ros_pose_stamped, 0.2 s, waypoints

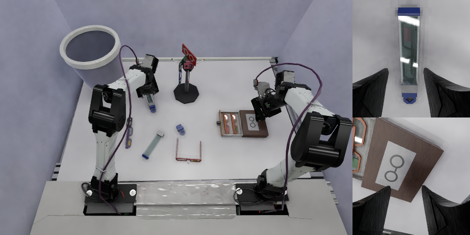R 321 -356 83, 30 13 -95, 41 -91 0, 49. L 482 188 45, 44 18 -88, 33 -94 -2, 54. Camera -112 42 851, 49 0 -87, -1 -100 0
right_pose: {position: {x: 0.3207, y: -0.3556, z: 0.0827}, orientation: {x: -0.965, y: -0.204, z: -0.162, w: 0.035}}
right_gripper: {position: 0.0489}
left_pose: {position: {x: 0.4819, y: 0.1881, z: 0.0447}, orientation: {x: -0.956, y: -0.159, z: -0.240, w: 0.053}}
left_gripper: {position: 0.0537}

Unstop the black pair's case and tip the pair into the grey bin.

right_pose: {position: {x: 0.3206, y: -0.3555, z: 0.0827}, orientation: {x: -0.965, y: -0.205, z: -0.161, w: 0.036}}
right_gripper: {position: 0.0496}
left_pose: {position: {x: 0.4661, y: 0.1808, z: 0.0410}, orientation: {x: -0.953, y: -0.159, z: -0.253, w: 0.044}}
